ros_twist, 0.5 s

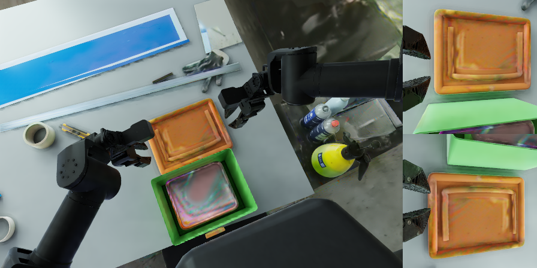R 415 -160 136, -1 37 -93, 100 5 1, 25. L 398 143 137, 2 -33 -94, -100 -4 0, 29. Camera 167 31 986, 26 -9 -96, -33 -94 0

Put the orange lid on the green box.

right_twist: {linear: {x: 0.024, y: -0.011, z: -0.043}, angular: {x: 0.00, y: 0.00, z: 0.00}}
right_gripper: {position: 0.025}
left_twist: {linear: {x: 0.023, y: 0.005, z: -0.044}, angular: {x: 0.00, y: 0.00, z: 0.00}}
left_gripper: {position: 0.028}
